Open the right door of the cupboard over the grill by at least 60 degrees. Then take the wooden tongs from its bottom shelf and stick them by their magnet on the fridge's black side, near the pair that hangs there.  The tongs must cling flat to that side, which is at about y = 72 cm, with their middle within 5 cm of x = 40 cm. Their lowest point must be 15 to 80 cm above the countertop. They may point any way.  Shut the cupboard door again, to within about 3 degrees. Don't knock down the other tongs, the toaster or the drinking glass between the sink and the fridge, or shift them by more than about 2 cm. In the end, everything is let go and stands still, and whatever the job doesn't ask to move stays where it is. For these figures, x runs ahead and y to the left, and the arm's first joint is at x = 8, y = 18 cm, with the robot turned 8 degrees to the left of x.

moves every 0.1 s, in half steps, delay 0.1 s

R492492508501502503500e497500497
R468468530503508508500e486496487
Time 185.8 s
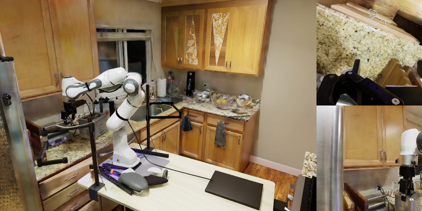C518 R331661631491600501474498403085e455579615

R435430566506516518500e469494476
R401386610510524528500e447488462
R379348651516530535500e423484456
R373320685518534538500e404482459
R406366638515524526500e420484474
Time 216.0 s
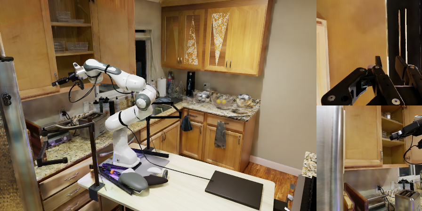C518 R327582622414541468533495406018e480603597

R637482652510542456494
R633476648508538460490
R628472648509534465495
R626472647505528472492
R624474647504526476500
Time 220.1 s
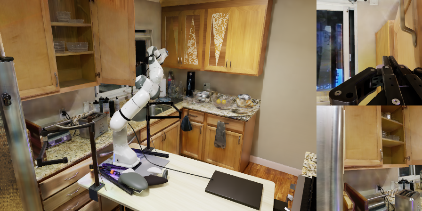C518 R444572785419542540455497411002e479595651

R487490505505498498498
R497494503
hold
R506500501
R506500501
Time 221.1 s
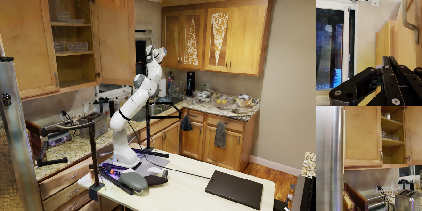C518 R443571786419543541455500411002e477594651

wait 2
R498496499
R494498484
R490498467
R486500446
R483506432
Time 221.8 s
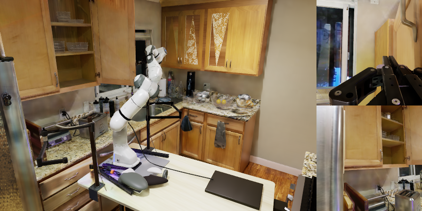C518 R441569783418541540456500410002e478594648

R482512420499504497498
R477516416498506499498
R465520403496506498498
R455524392496504500498
R440526375496506500498
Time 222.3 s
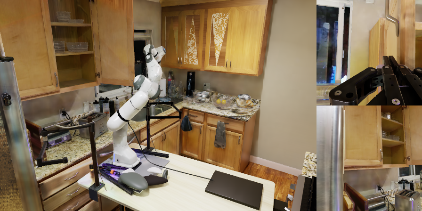C518 R438567768419542542455502411002e479592632

R429528361495506502498
R412530349495506502498
R399532344495508502498
R386534345495508502498
R377538350495508502498
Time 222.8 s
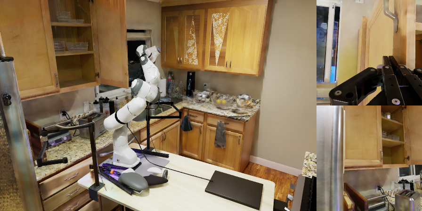C518 R424565743421542544453503412002e477595609

R369542359492508503498
R364546370492508503498
R358548385492510503498
R355550397493510501498
R349552411493512501498
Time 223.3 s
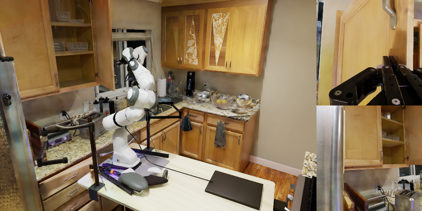C518 R398564718421541545452503412002e474601590

R348552424493512501498
R345552440491514501498
R343552455492514499498
R340550473490514498498
R338550487490514498498
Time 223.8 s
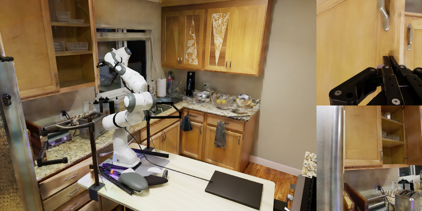C518 R366564701421540547451504413002e469602584

R333548509490516498498
R328548526490516498498
R326546545488516497498
R325542558488514497498
R329536575489514495498
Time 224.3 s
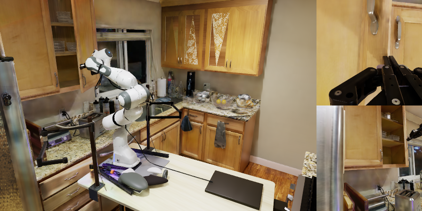C518 R331566696422539550447503415002e456591589

R330532586491514496498
R344530594490514498498
R359530601490514498498
R383530600490514498498
R404528598491514496498
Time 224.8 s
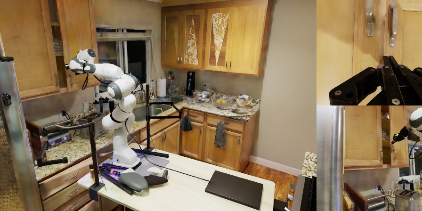C518 R305567702423539551446502416002e440580598

R423528593493512497498
R436528590493512497498
R449530585493512497498
R457532580493512495498
R468534575493512495498
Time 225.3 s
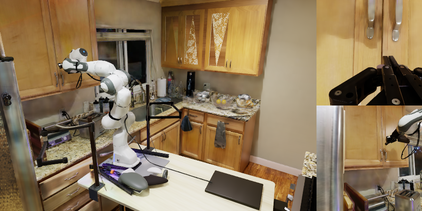C518 R292566709424540551444501417002e428575607

R476536572495512496498
R502534555494510498498
R529532539494510498498
R567528511492510494539
R596526489489510489539
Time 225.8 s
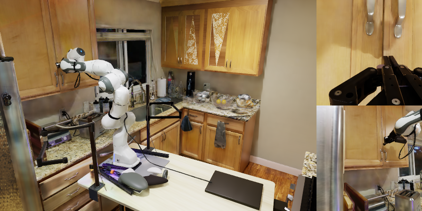C518 R289564710424539552444502417004e426575608

R613534474487510486540
R618542468485510485540
R600550480484510487540
R581558493486510487540
R557562514487508490540
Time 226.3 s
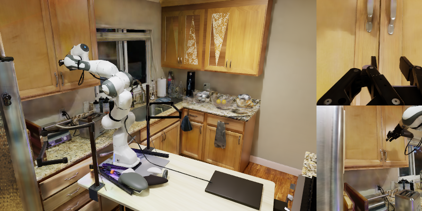C518 R302560700426543552443503418047e434578600

R541566526486508492538
R529564534486508492529
R526562537486508492520
R524560536488508493512
R522558535488508493500
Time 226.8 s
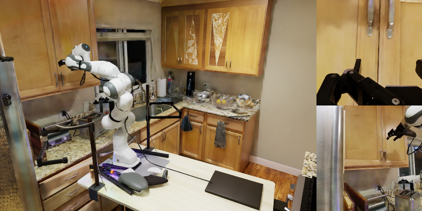C518 R305562700427545552443502418085e436579597

R520548530490506493500
R513530521493506497500
R506512511
R500500504
hold
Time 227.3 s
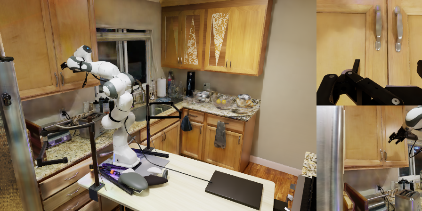C518 R308568704430549552440500420085e436579597

R496496498
R497496497
R497496497
R496496498
R498494499
R500494500
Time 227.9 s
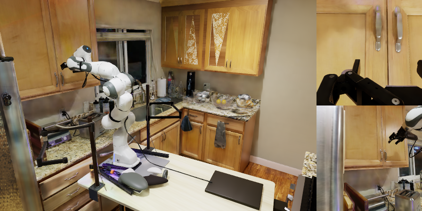C518 R307568704430549552440500420085e435579597

R500496500
hold
hold
hold
hold
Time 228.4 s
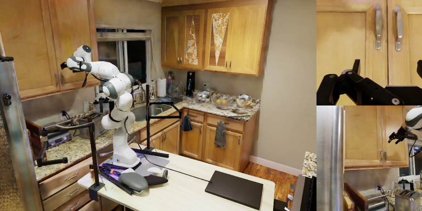C518 R307568704430549552440500420085e435579597

hold
hold
hold
hold
hold
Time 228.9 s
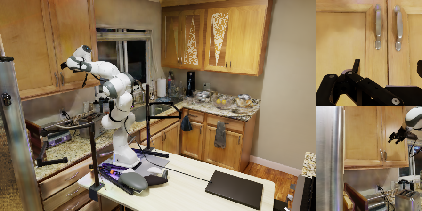C518 R307568704430549552440500420085e435579597

hold
hold
hold
hold
hold
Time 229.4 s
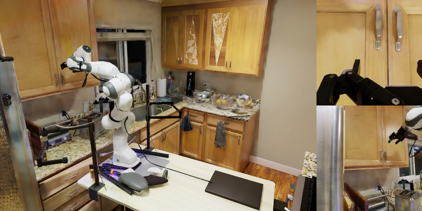C518 R307568704430549552440500420085e435579597

done
